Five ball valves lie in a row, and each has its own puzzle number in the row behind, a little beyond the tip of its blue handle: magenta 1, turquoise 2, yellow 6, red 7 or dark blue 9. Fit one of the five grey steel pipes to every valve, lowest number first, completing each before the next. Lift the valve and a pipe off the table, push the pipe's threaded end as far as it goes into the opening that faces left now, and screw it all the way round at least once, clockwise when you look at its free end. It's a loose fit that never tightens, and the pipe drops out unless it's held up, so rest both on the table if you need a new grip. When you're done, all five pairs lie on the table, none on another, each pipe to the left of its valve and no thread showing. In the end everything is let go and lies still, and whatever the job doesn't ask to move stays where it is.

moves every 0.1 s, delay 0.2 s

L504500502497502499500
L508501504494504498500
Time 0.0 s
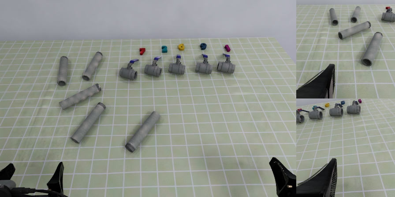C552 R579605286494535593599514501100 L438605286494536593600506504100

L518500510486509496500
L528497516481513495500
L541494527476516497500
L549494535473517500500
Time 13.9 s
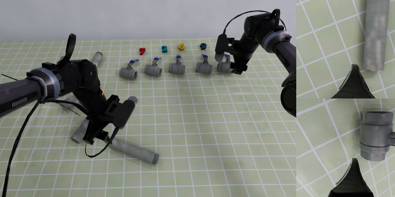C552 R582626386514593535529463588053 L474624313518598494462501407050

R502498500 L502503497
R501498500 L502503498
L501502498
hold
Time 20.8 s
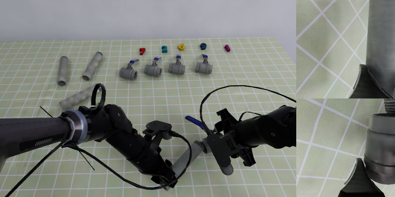C552 R549627310483591538459459581043 L513624282557577472556439444032

L508502498
R498500499 L508502496
R498500499 L509502495
L509502495
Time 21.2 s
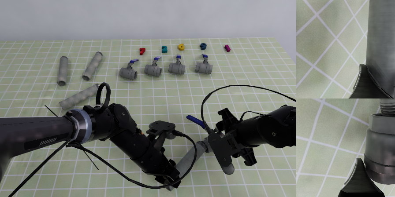C552 R550626310484591538459459582043 L515624281556577471556438445032

L509502495
L506501498501503499490
L502500500501506499490
L498500505501513499490
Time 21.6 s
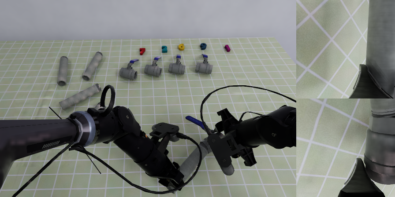C552 R549626310483591538459459581043 L517625280556578472557439445032

L494500510501519499490
R500500501 L492500515502522499490
R499499502501501500490 L492500518502523499490
R499499502 L495500518501519498490
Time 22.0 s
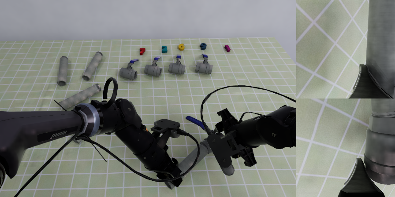C552 R549627310483591538459459581043 L515625283552578465551439440032

R499499503502501499490 L498500517501515498490
R498499502 L500500511501509498490
R498499502 L503500505502505498490
R498499501 L504500502502502498490
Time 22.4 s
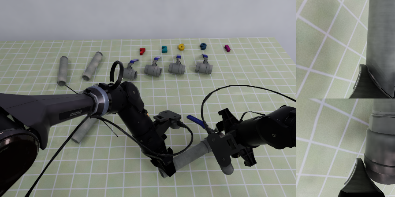C552 R550627310485591539461458582043 L512625288545577455538438431032

R498499501 L504500501
R498500501 L505500501
R498500501 L505500501
L505500501
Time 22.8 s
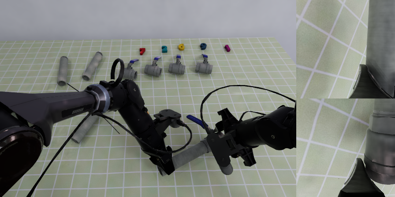C552 R550626310485591539460458582043 L512625289544577455537438431032

L504500501
L504500501
R499501501 L504501501502501500490
R499502501 L503502502504501501490
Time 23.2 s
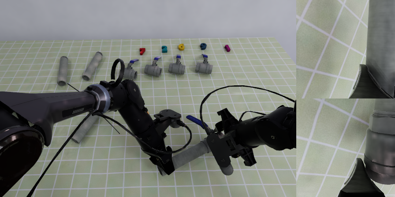C552 R550626310485591539459458581043 L512625289544577455536439430032

R498505501 L503505502509500503490
R499507500 L503508502513500505490
R498509501 L503511502518499507490
R498510501 L503512502521498509490
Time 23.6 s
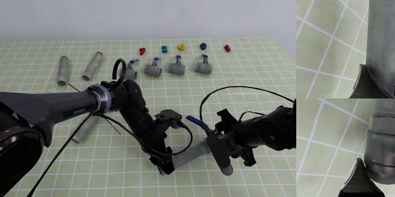C552 R550627310486591539459459581043 L512626290542580458536443426032

R498511501 L502513502525498510490
R498511501 L502513503528498511490
R498511502500500501490 L501513505531498512490
R498510502 L501512507533498513490
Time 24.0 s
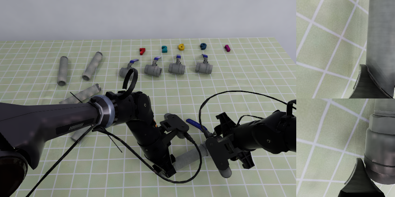C552 R550631310486591538458459581043 L512630289533592477541464416032

R498508503 L501510508533498513490
R498506503 L500509509533499512490
R498503503502502502490 L500506509531499510490
R499503503 L500505508529499509490
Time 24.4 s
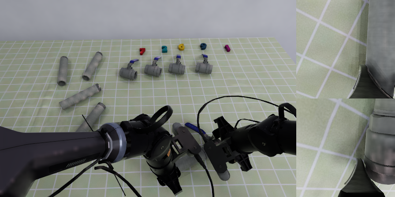C552 R550635309486592537457461581043 L512634289516598508544500410032

R500503501 L500504507524499507490
R501503500 L501504506521500506490
R502503499 L501503505515501504490
R503503498 L501503505511501502490
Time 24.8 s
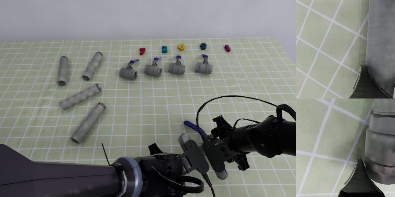C552 R549635311484591539459458581043 L511635290503593536543531415032

R503503498 L502501503503502500514
R503503498 L502499502497502497507
R503502498 L499497501485501494510
R504502498 L493498499476499492505
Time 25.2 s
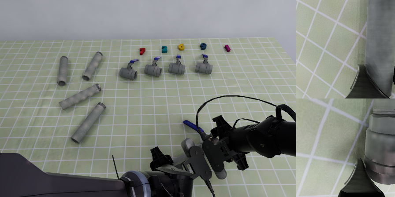C552 R548635311484590540459457581043 L511634290501590543541539418038

R503502498 L487500499466499490514
R502502497 L484502497460499488511
R502502497 L483505496457501487505
R501502497 L482508494456502486500
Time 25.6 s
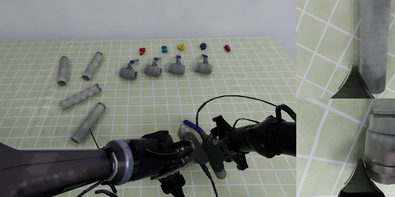C552 R548635311484590540460457581043 L511631290512598516542509410053

R501502497 L485512493459502487494
R501502497 L487513493462501488494
R502502498 L489513494471500493488
R502502498 L490512493478500497491
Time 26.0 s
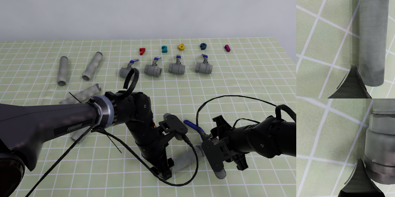C552 R548635311484590540460457581043 L509630290532590471536461416051

R501502498 L489511493487500501493
R501501498 L489511493492499504500
R501501498 L488511494494498505500
R501501498 L488511495495497506500
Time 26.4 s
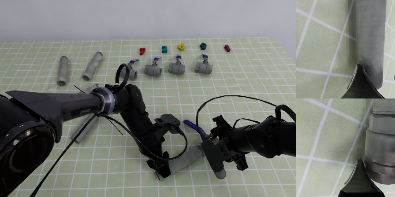C552 R548635311484590540460457581043 L510631289539580454529442424039

R501501498 L488511495495497506500
R501501498 L487511494495498507500
R501501498 L489510495500498508484
R501501498 L492507496505498509484
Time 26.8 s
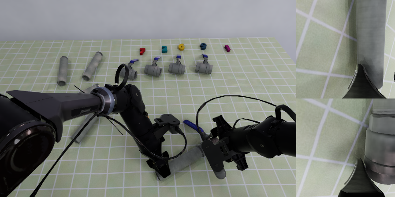C552 R548635311484590540460457581043 L510631290540579454529441425039

R501501498 L497503499518498513492
L501501502530498516495
L502501503541498521495
R500501499 L502501505548498523500
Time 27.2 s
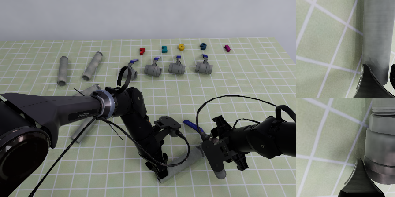C552 R548635311484590540460457581043 L508632288532586462537451421027

L501502506551498523500
L501503508553498523500
L499504510549498521500
R499501500 L498505511545497519500
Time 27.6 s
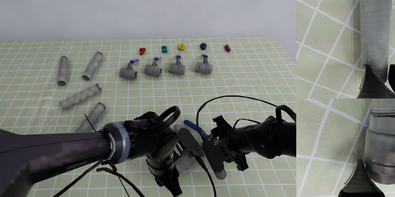C552 R548635311484590540460457581043 L510631287506599509543506410024

L496505510533498514500
L496505508524498511500
L496504506509499504515
L496503503498500499515
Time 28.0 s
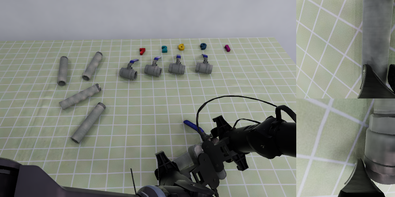C552 R548635311484590540460457581043 L511632288488585552538552424023

L496504502483501492516
L498502499472502486509
L499500498461503479514
L499499496456504475511
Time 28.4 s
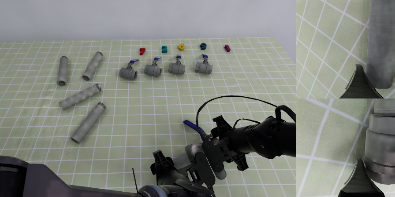C552 R548635311484590540460457581043 L508633289487587547540548422043

L500499497453504472505
L503497498452504471500
L507496500457504472494
L506498497460504476494
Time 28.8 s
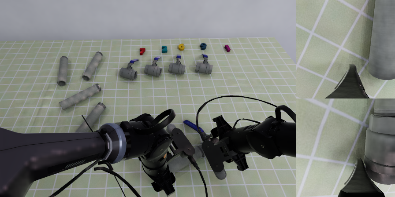C552 R548635311484590540460457581043 L505634289510599497546493411055

L505499496471503482488
L505499497480502487491
L504499498490502493500
L502499500496501496500
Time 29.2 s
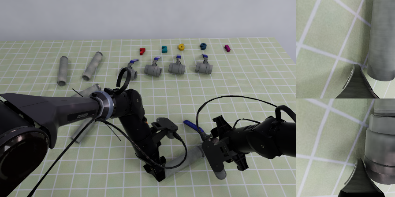C552 R548635311484590540460457581043 L506634289533584457537446424044

L501499501
L501499501
hold
hold
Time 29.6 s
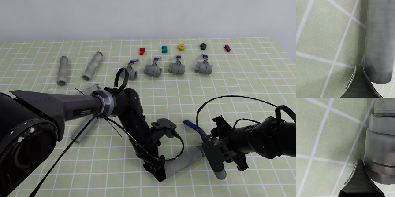C552 R548635311484590540460457581043 L507634288536579451534440427042

L502499502504500502481
L503498502509500504481
L504497504521498510491
L506496506531498514492
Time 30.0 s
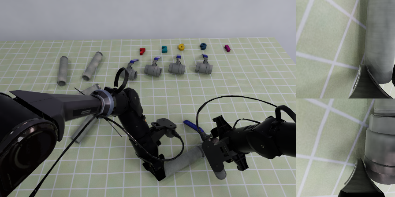C552 R548635311484590540460457581043 L507634288536580452534441427032

L508495506542497518492
L508495508549497520490
L508495507553498521490
L508495508554499520490
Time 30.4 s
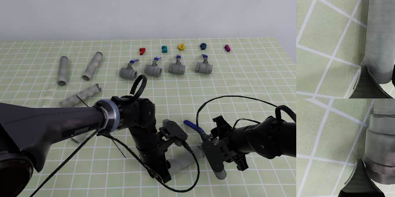C552 R548635311484590540460457581043 L507634288518596481543475413032

L508495508550500518490
L508495507545501516490
L508495507534501511490
L508496506525502506490
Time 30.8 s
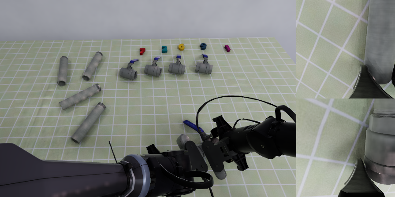C552 R548635311484590540460457581043 L507634288489593534542536417032

L508496505510502499514
L509495503499503494507
L508495502484504488510
L505495500473503483506
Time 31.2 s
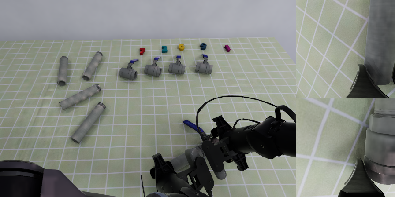C552 R548635311484590540460457581043 L507634289481582554537557427038

L501497498462503478514
L500498497456504474510
L501498497453504472505
L504497498453504470500
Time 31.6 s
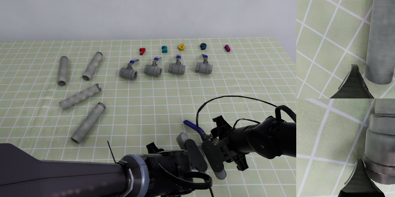C552 R548635311484590540460457581043 L506634289495597525544524414053

L507496499457504472495
L505498497460504476494
L505499496471503482488
L504499496479503487490
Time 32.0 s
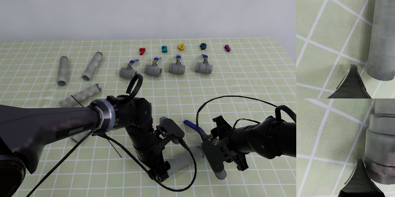C552 R548635311484590540460457581043 L506634290525593472542464417052

L503499497489502493492
L502499498496501497500
hold
hold
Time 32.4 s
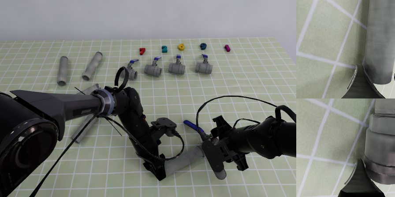C552 R548635311484590540460457581043 L507634288536580451534440427039

hold
hold
L501499501505500502485
L502498501509500504485
L503497502520499510492
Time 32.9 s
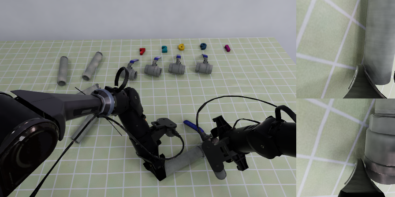C552 R548635311484590540460457581043 L507634288536579451534440427035

L506496503530498514492
L507496504541497519492
L507496506548497520490
L508496507552498521490
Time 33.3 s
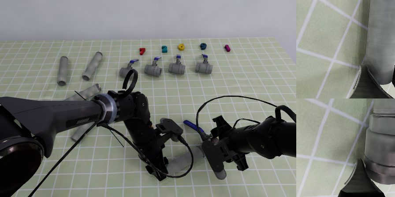C552 R548635311484590540460457581043 L507634288525592470541462417032

L507496507553499521490
L507496508550501519490
L506496508546501517490
L507497507534502512490
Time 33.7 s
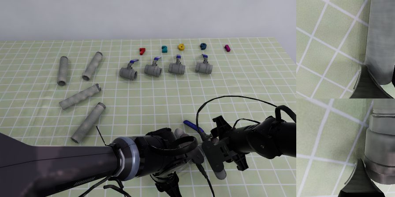C552 R548635311484590540460457581043 L507634288496597522545521413032

L507497506525502507490
L507497505510502500514
L507496504499502495507
L506496502484503488510
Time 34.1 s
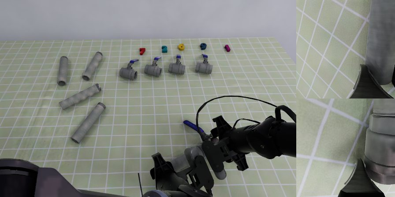C552 R548635311484590540460457581043 L507634289481582554538557427033

L503496501473503484506
L500498499462503479514
L498499497456504476511
L499499497453504473505
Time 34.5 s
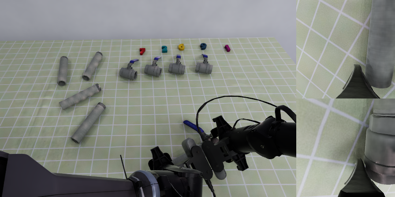C552 R548635311484590540460457581043 L508633289492592537542537417048

L502497498452504471500
L506497499457504472494
L504499497460504476494
L504500496470503483488
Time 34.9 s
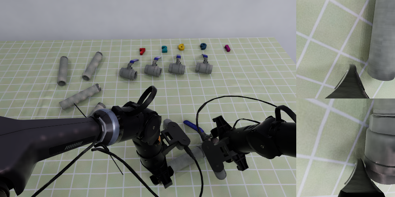C552 R548635311484590540460457581043 L506633290519597484544477413054

L504500496479503488491
L503500497489502493500
L501499499495501497500
hold
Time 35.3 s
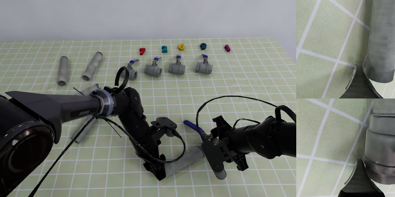C552 R548635311484590540460457581043 L507634289535581454535443426042

hold
hold
hold
L501500500504500502481
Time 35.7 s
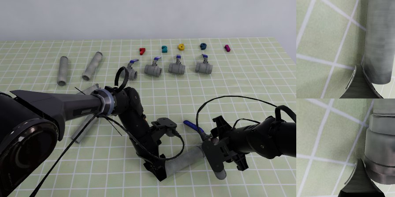C552 R548635311484590540460457581043 L507634288536579451533440427042

L502500500509499504481
L503498502521498510491
L506497504531498515492
L507497505541497519492
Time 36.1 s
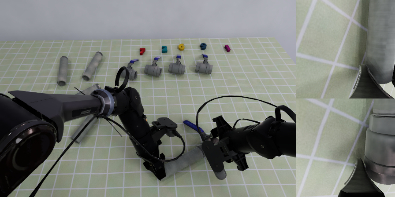C552 R548635311484590540460457581043 L507634288534582455535444425032

L507496506548497520492
L507496506552498521490
L507496507554499521490
L507497508550500519490
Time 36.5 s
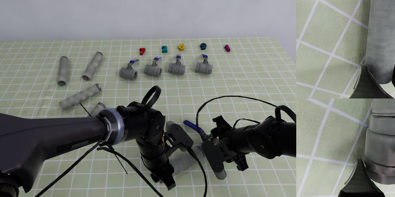C552 R548635311484590540460457581043 L507634287511599494546489412031

L506497508546501516490
L506497508534502511490
L506498507525502507490
L507497504510502501514
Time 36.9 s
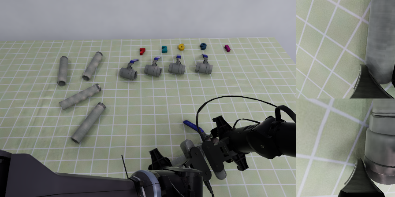C552 R548635311484590540460457581043 L507634288484586548540551423031

L507496502500502496508
L507496501488503490511
L505496499479503486506
L502497498469503482514
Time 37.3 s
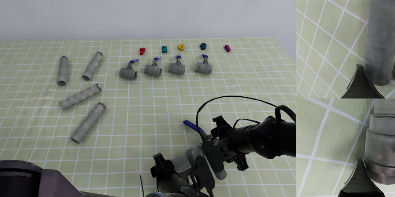C552 R548635311484590540460457581043 L508634289483583553538556426041

L499499497464504479511
L499500497462505477505
L500500497461505476500
L503500497465504478494
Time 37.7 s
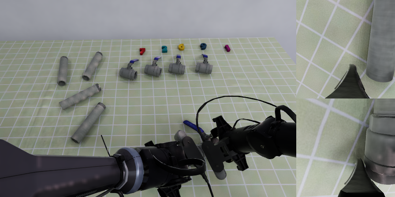C552 R548635311484590540460457581043 L506633289498598521545519413055

L506499498469503480494
L505502496477503486488
L505503496483503490491
L503502497491502494492
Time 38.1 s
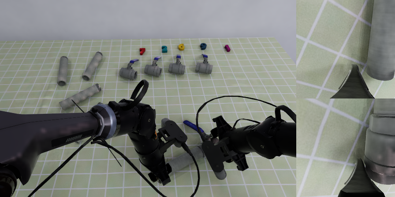C552 R548635311484590540460457581043 L506634289522596481543473414048

L502501499497501497500
hold
hold
hold
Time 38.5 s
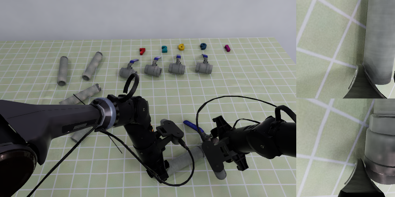C552 R548635311484590540460457581043 L507634288527591470539461417038

hold
R500499500 L503500502504500502484
L504500502507499503484
R500495500 L507496505514499507490
R499491500 L510491506521499511490
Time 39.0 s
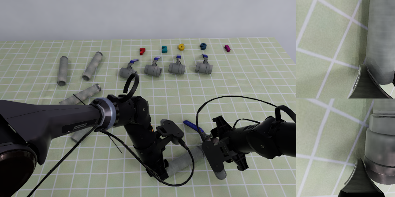C552 R548635311484590540460457581043 L507634288527592471539462416032

R500486503 L510484512527500513490
R499480507500502501490 L509478518531501514490
R498479517502506502490 L506477532534504512490
R497477528504509503490 L504478544535506510490
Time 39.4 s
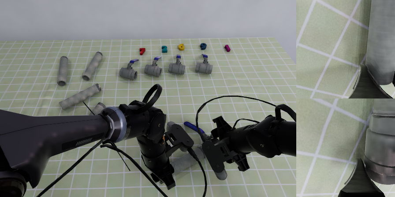C552 R549635309486592537459461582043 L507634288511599488542484411032

R495478540506513504490 L502481559533509506490
R494480547507515504490 L502483567531511503490
R495482550507516504490 L504486572524514499490
R496483551506517504490 L506487575517515496490
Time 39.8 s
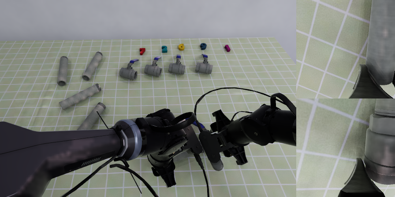C552 R549633314491593535465464587043 L505631298494598518531519407032

R496482552506517504490 L507486576511516494490
R496481552507517503490 L507485576509517494490
R496481552507517503490 L508484575507517493490
R496481552507517503490 L510484574506516493490
